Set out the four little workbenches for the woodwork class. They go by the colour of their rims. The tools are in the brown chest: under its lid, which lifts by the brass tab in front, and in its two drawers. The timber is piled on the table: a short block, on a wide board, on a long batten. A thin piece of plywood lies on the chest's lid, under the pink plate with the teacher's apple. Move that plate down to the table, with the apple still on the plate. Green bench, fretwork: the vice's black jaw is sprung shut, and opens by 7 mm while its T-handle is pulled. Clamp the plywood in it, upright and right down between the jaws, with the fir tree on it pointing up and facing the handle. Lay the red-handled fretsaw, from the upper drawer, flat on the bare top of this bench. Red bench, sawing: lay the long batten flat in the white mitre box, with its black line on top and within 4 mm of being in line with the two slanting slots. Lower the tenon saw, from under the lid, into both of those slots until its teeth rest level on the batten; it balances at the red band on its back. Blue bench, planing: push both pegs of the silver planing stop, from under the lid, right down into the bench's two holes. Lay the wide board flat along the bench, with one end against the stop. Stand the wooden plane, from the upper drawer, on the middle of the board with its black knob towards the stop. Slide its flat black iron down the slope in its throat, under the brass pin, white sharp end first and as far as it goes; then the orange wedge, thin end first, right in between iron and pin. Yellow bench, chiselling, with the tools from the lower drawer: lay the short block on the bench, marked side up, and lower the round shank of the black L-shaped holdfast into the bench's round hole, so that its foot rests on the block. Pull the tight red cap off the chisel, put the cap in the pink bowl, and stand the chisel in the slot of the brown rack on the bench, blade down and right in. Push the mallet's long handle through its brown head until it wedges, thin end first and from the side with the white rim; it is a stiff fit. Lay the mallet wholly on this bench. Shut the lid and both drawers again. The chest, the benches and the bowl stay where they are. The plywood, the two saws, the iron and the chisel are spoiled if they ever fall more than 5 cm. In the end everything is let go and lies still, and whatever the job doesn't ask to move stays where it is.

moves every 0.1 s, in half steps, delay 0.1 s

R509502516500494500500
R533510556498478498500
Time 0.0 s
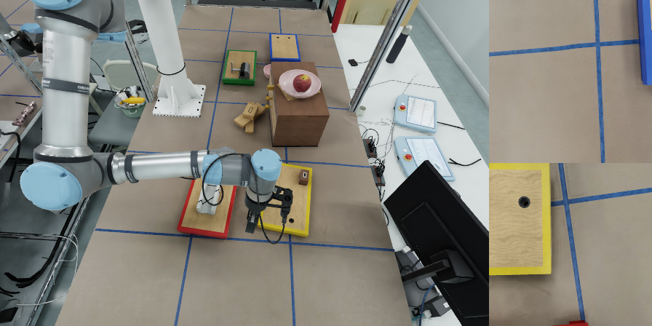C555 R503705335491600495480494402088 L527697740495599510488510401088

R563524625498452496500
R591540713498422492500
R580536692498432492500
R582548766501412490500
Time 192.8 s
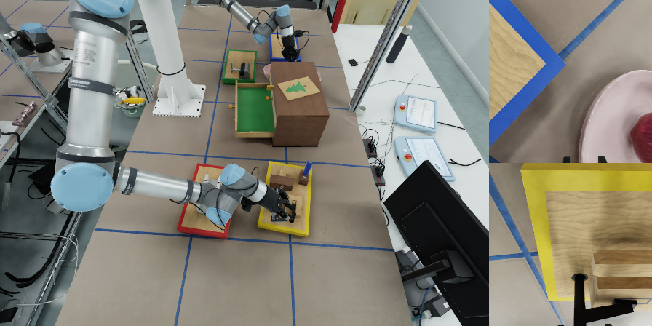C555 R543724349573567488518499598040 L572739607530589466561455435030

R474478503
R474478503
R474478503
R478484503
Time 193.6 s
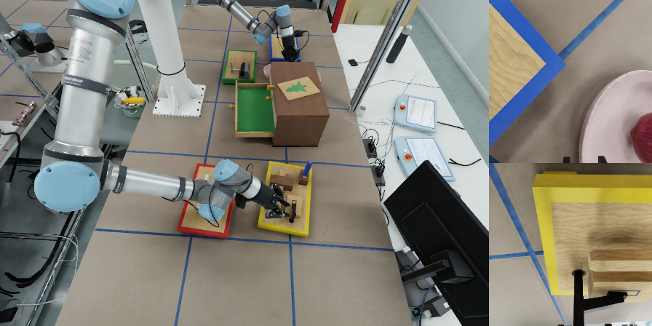C555 R538720350573567488518499598040 L572739607530589466561455435030

R496504502
R489508511502504502500
R477516525504508504500
R462526542506514506500
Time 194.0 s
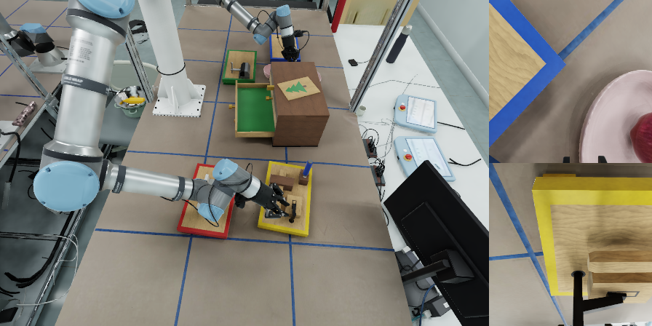C555 R538720350573567488518499598040 L572739607530589466561455435030

R445532561510518507500
R428538578512522507500
R411538593512526507500
R395536606514530507500
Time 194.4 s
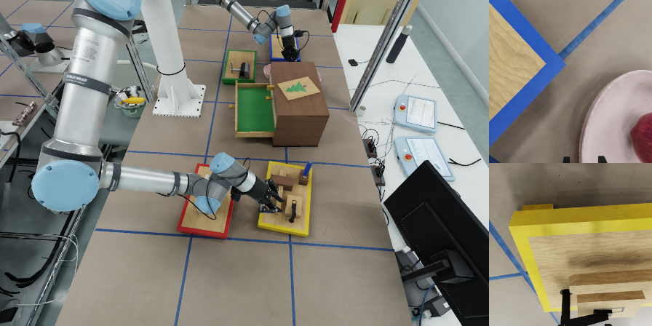C555 R532723357570570485525495597040 L572739607530589466561455435030

R382528614514532505500
R370518619514534503500
R362504623514532501500
R358490626514530499500
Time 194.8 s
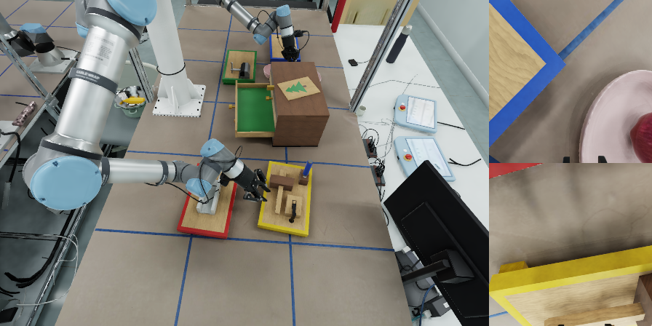C555 R518727370566573481538490592040 L572739607530589466561455435030

R357474628514528495500
R361458628514526493500
R367444627516522491500
R374432625517518489500
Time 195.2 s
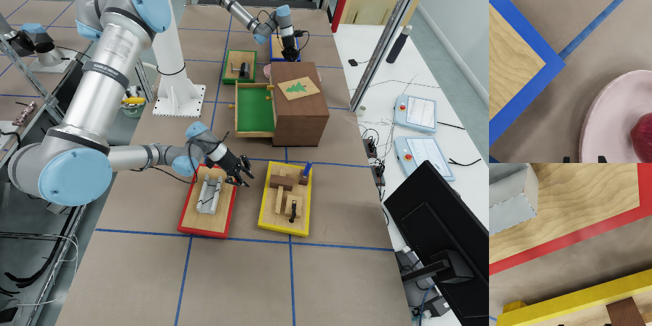C555 R501725386564573477549485586040 L572739607530589466561455435030

R384424622517514487500
R396418618519510487500
R408416613519508487500
R419418604521504489500
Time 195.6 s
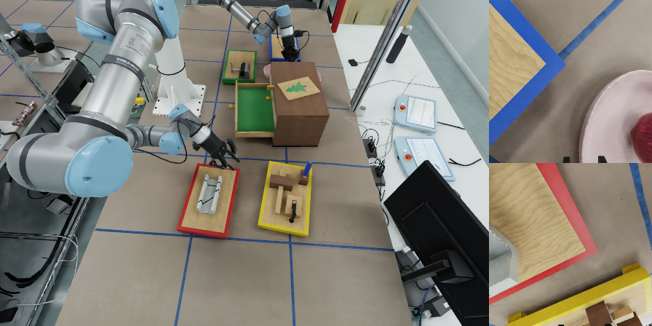C555 R487717401566572477553476581040 L572739607530589466561455435030

R433424596520502491500
R444434583518502493500
R458446568516500493500
R471460550512500495500
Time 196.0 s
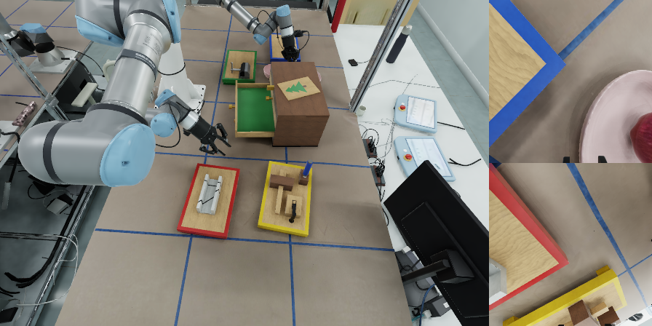C555 R478707412569570482553468578040 L572739607530589466561455435030

R482474531508500498500
R489484517
R494492508
R496496504
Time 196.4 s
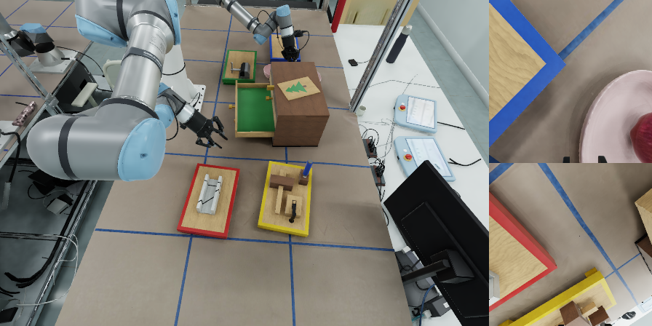C555 R475703417570570485553464577040 L572739607530589466561455435030

R498500502
hold
hold
R500506502504504498500
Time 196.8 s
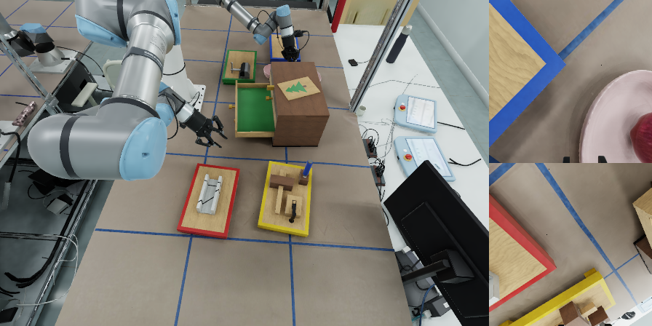C555 R475703418570570485553463577040 L572739607530589466561455435030

R500510508510510497500
R499518514518518497500
R497526520526524497500
R497532526534532496500
R498538532542540496500
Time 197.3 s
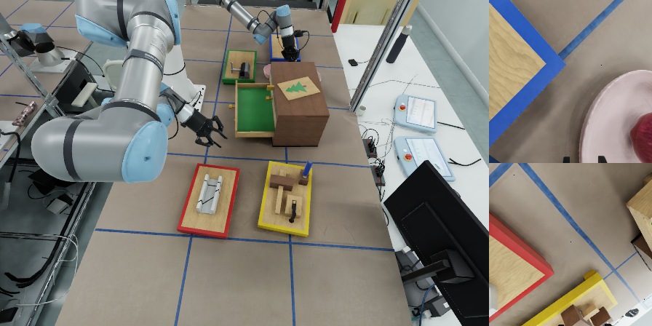C555 R475705419570570486557458571040 L572739607530589466561455435030

R498544540548546495500
R499548548554552495500
R499552556560558493500
R499554564566562493500
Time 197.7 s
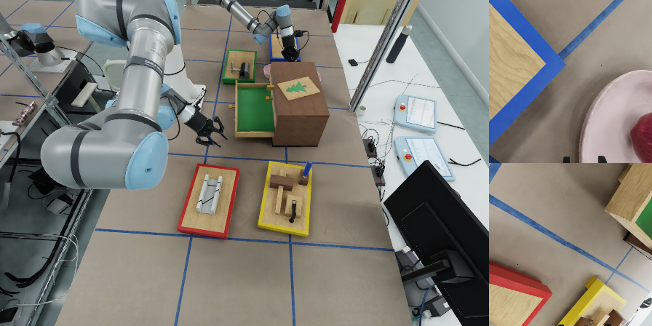C555 R474710424568572487567445550040 L572739607530589466561455435030

R500556572570566492500
R500556578572570494500
R503556586574574494500
R503556592576576496500
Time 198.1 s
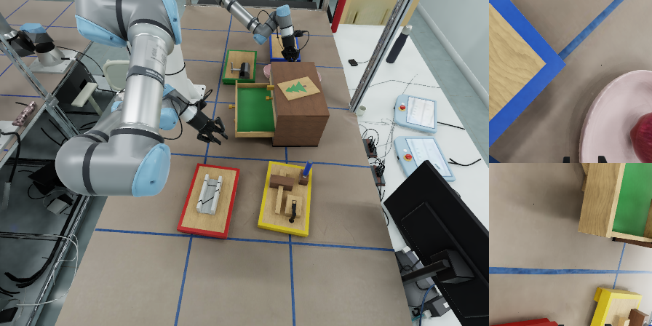C555 R474716432567573489574434513040 L572739607530589466561455435030

R505554598578578496500
R507552604578580496500
R508548608578580496500
R510544612578578498500
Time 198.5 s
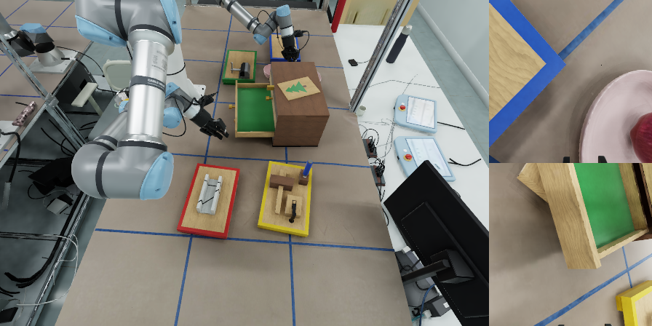C555 R474723444565575491570436468040 L572739607530589466561455435030

R512538614576578498500
R514534613574576500500
R514528613572574500500
R516524611568570500500
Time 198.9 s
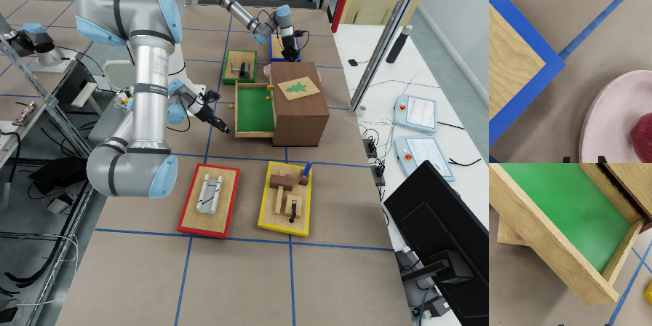C555 R475728457564577495552452430040 L572739607530589466561455435030

R516520607564566501500
R515516601560562501500
R515512595554558501500
R515508587550552501500
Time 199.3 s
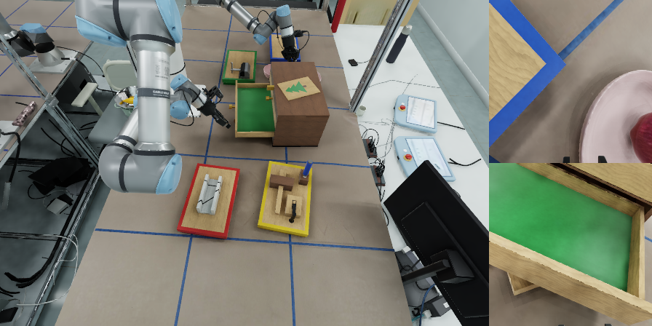C555 R477730470563578498529475408040 L572739607530589466561455435030

R514506577544546502500
R513504565536538502500
R513502551528530503500
R510502538520522503500
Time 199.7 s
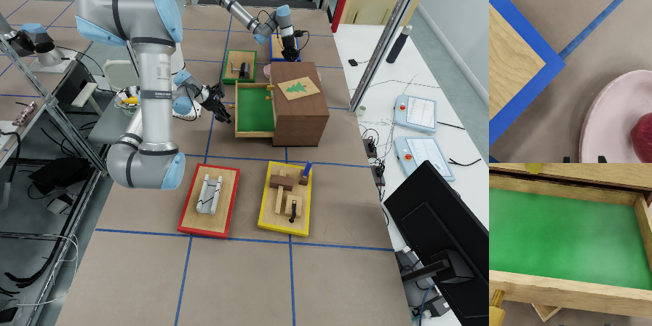C555 R478731480562579501510493401040 L572739607530589466561455435030

R507500524512514501500
R505500512508508502500
R504500506
R504502502
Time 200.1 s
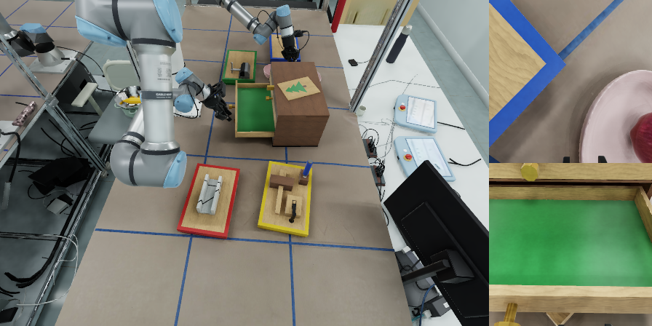C555 R479731483561579502503500400040 L572739607530589466561455435030

hold
hold
hold
R512500499
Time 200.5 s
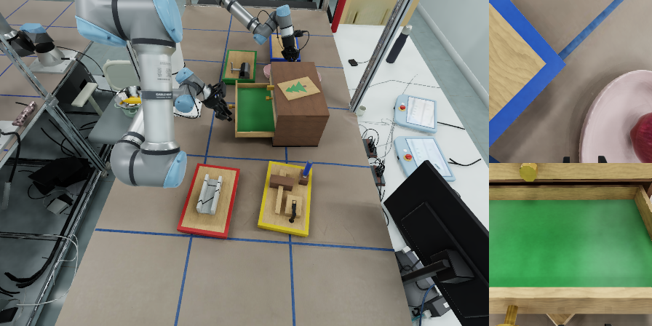C555 R479731483561579502502501400040 L572739607530589466561455435030

R524500501
R522500501
R530500500
R534500500
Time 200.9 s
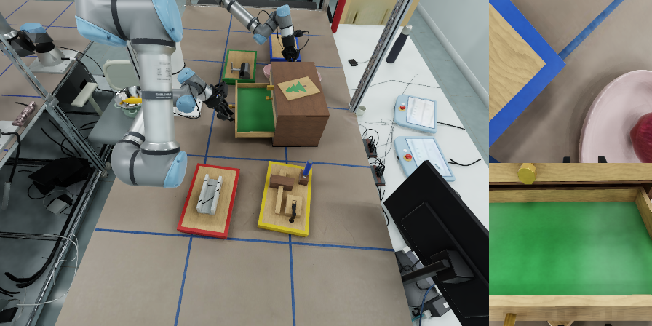C555 R481731483561579502502501400040 L572739607530589466561455435030

R532498500
R536498500
R540498502
R536498500
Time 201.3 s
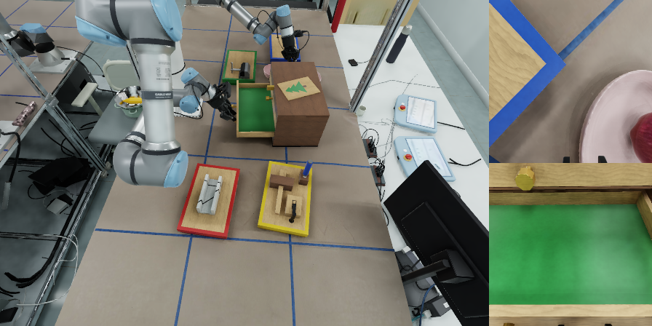C555 R485731484561579502502501400040 L572739607530589466561455435030

R540500502
R542500502
R536500500
R538500500
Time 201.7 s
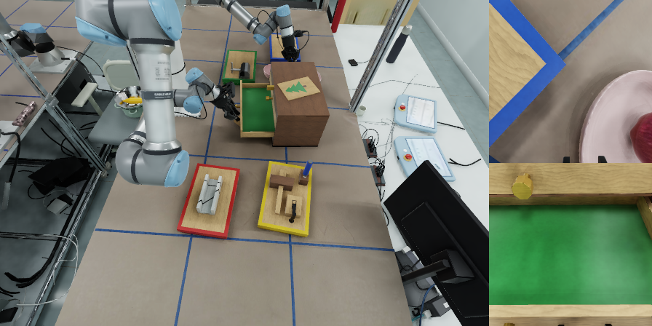C555 R490731484561579502502501400040 L572739607530589466561455435030

R540500500
R536500500
R538500500
R540500500
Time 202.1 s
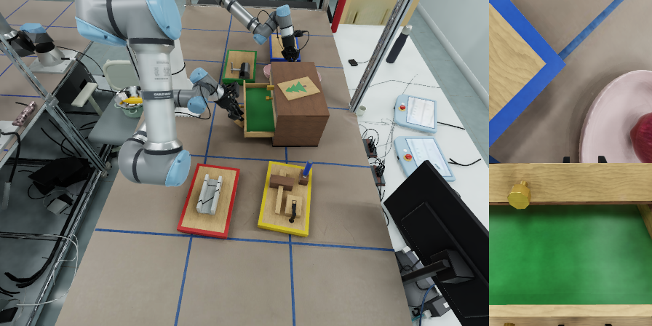C555 R495731484561579502502501400040 L572739607530589466561455435030

R536500500
R540498500
R542498502
R536498500
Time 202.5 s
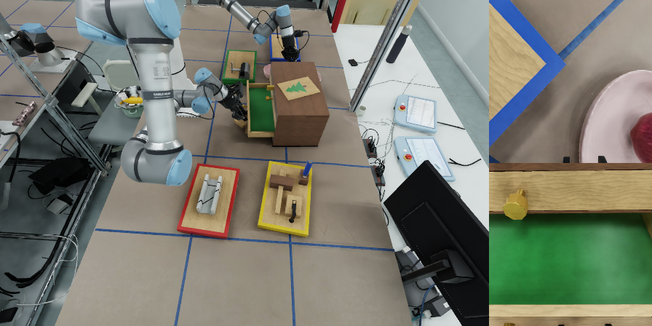C555 R499731484561579502502501400040 L572739607530589466561455435030

R538500502
R540500502
R536500500
R538500500
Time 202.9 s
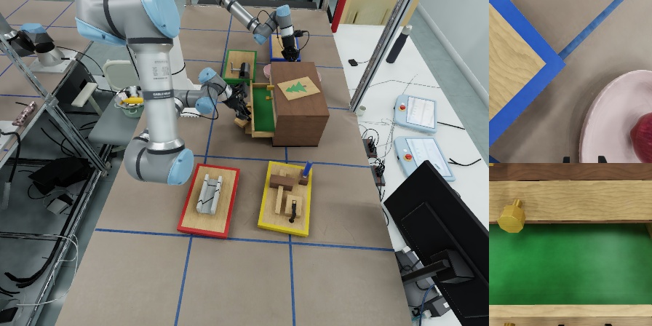C555 R504731484561579502502501400040 L572739607530589466561455435030

R540500500
R536500500
R540500500
R542500500
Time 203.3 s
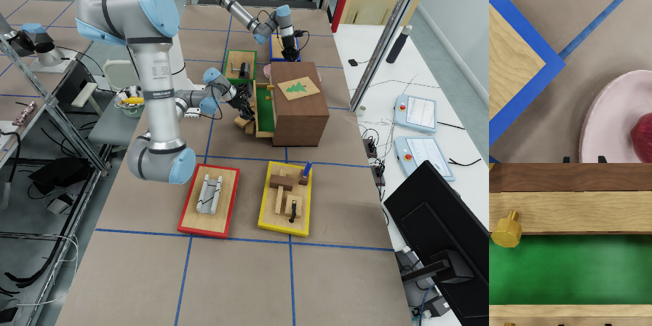C555 R509731484561579502502501400040 L572739607530589466561455435030

R536500500
R538500500
R540500500
R536500500
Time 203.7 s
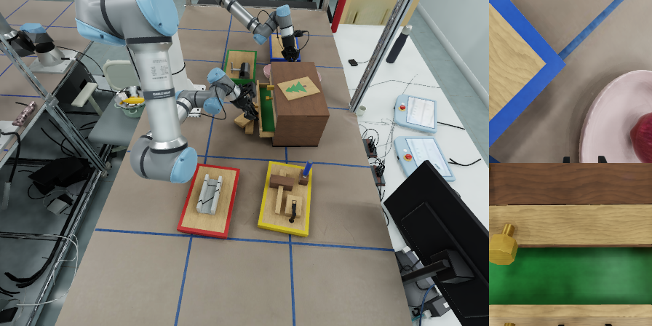C555 R513731484561579502502501400040 L572739607530589466561455435030

R538500500
R538500500
R536500500
R536500500
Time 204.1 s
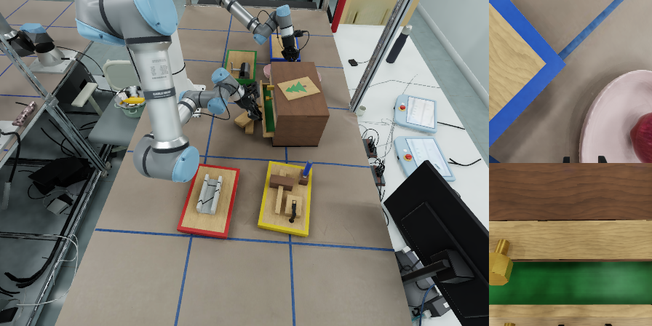C555 R518731485561579502502501400040 L572739607530589466561455435030

R532500500
R530498500
R528498501
R522500501
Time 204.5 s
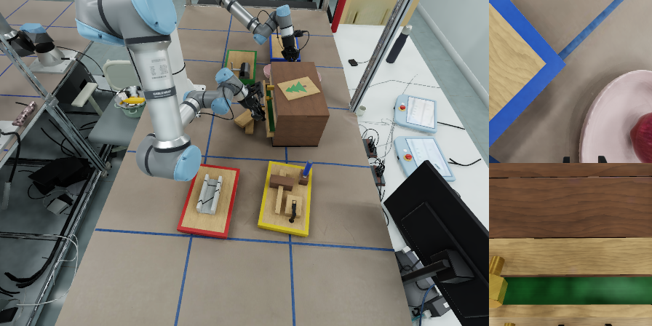C555 R522731485561579502502501400040 L572739607530589466561455435030

R520500501
R518500501
R516500501
R516500501
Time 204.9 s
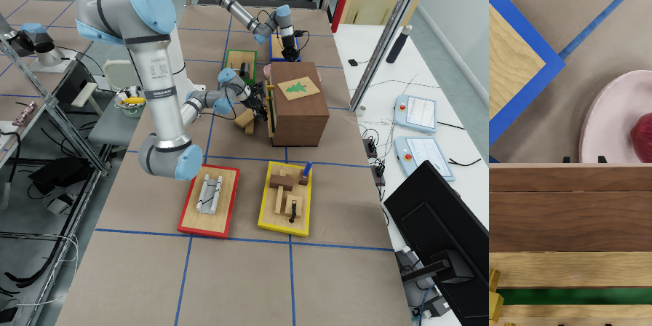C555 R525731485561579502502501400040 L572739607530589466561455435030

R514500499
R514500499
R512500499
R512500499
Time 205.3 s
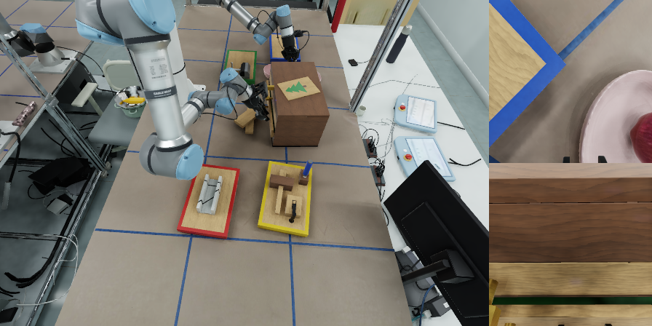C555 R527731485561579502502501400040 L572739607530589466561455435030

R508498500
R508500500
R508498500
R508500500
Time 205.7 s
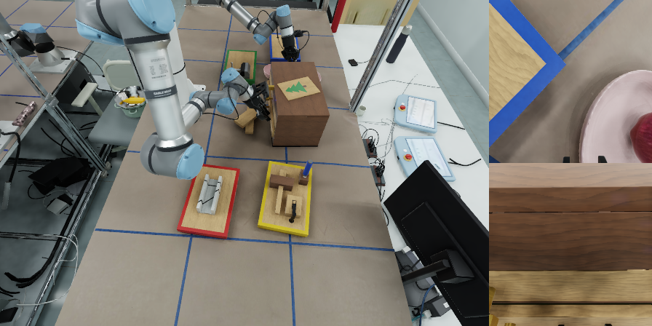C555 R528731485561579502502501400040 L572739607530589466561455435030

R508500500
R508500500
R508500500
R508500500
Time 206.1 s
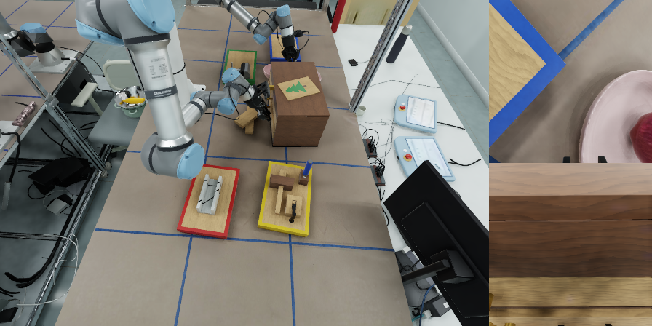C555 R529731485561579502502501400040 L572739607530589466561455435030

R508500500
R506500500
R506500500
R506500500
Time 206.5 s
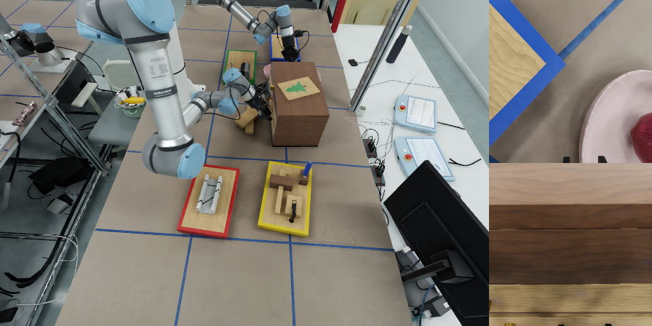C555 R530731485561579502502501400040 L572739607530589466561455435030

R504500500
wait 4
R492492498
R482486499
R474480499
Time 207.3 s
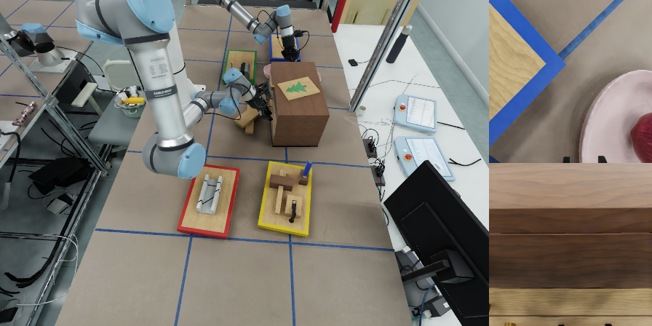C555 R530731485561579502502501400040 L572739607530589466561455435030

R464478500
R468484500
R476488499
R484494501498500500510
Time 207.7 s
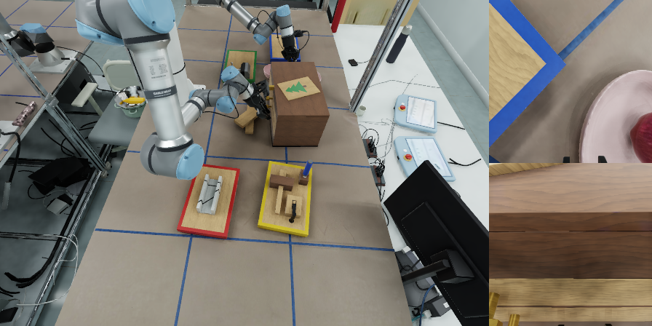C555 R528729485561579502502501400040 L572739607530589466561455435030

R490498501498500500510
R494500500498500500510
R496500500500500500510
hold
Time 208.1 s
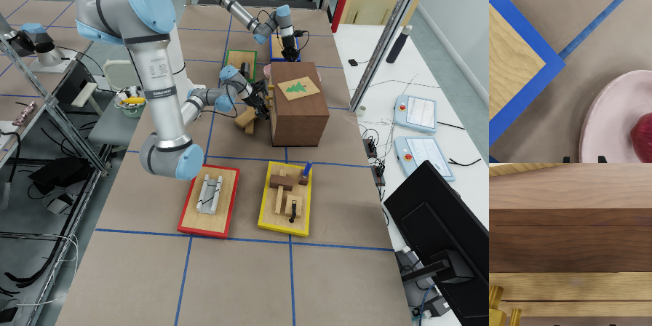C555 R526728485561579502502500400049 L572739607530589466561455435030

hold
hold
hold
hold
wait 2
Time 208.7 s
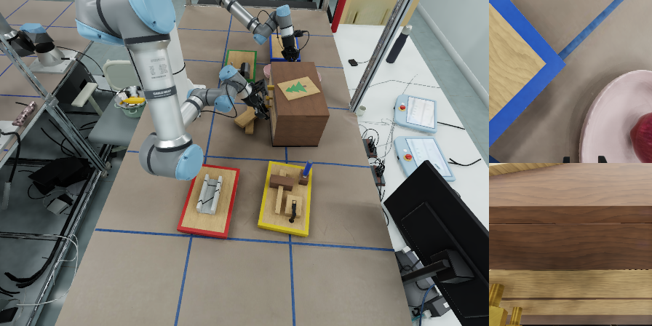C555 R526728485561579502502501400050 L572739607530589466561455435030

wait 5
R500486500498498500500
R500450498494498502500
R496400492490496505500
R489344481486494507500
R476300465483492511500
R463276448481492513500
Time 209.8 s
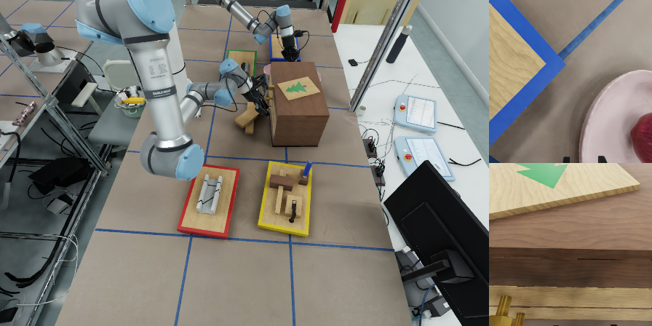C555 R526718484560580500504497400050 L572739607530589466561455435030

R450272435481492513500
R444294431485494513500
R451338439488494509500
R464392456492496506500
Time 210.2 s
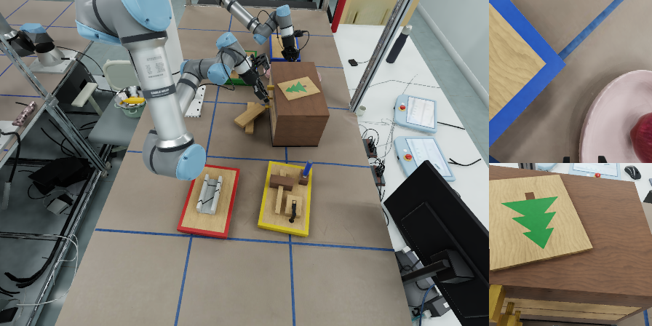C555 R521692477556583495507490401050 L572739607530589466561455435030

R477436473496498504500
R487466487
R492484494
R496492498
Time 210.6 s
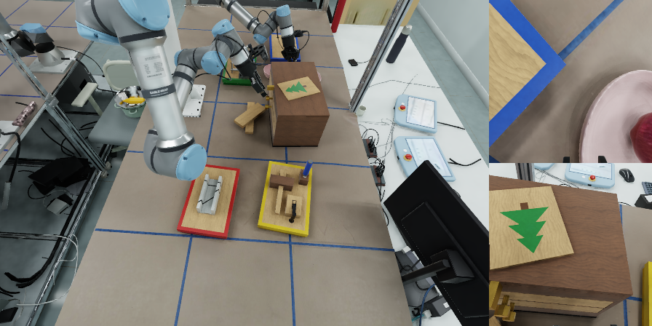C555 R518682473554584494508488401050 L572739607530589466561455435030

R498496500
hold
hold
R508504506496498500500
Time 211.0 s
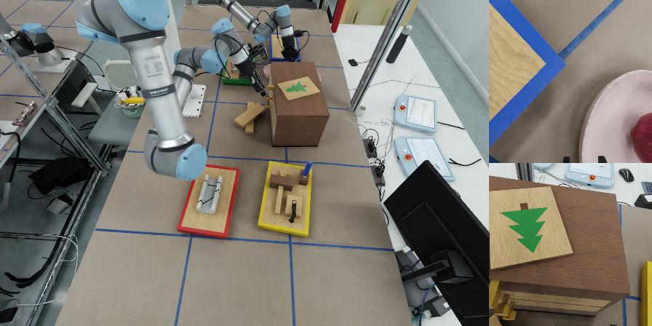C555 R517681473554584494508488401050 L572739607530589466561455435030

R531518522490498503500
R564532545480496507500
R602540571471494512500
R631538597463492516500
R650520614457492520500
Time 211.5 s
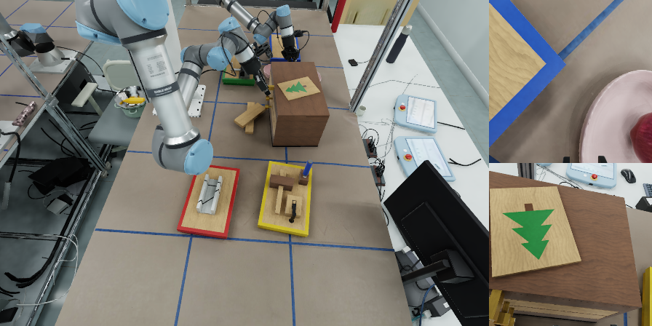C555 R524684477552585489510481402050 L572739607530589466561455435030

R657498624455492522500
R647474622457492524500
R626458608463494522500
R595456583471496518500
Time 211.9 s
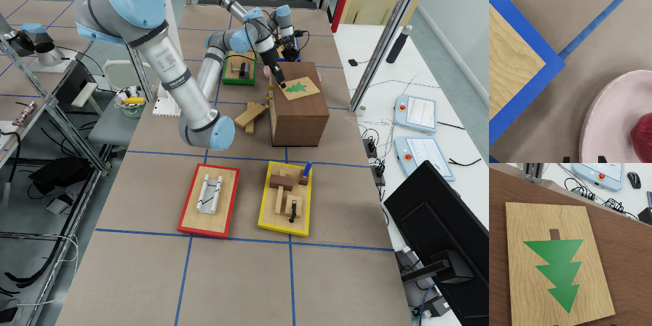C555 R542686491545586475516465408050 L572739607530589466561455435030

R561464555481498511500
R536478532488500507500
R519488515494500504500
R510496507
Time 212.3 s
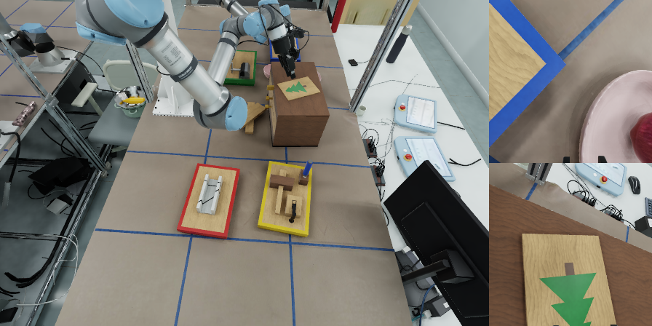C555 R551681499540586468520457412050 L572739607530589466561455435030

R504498502
R502500502
hold
R506504502
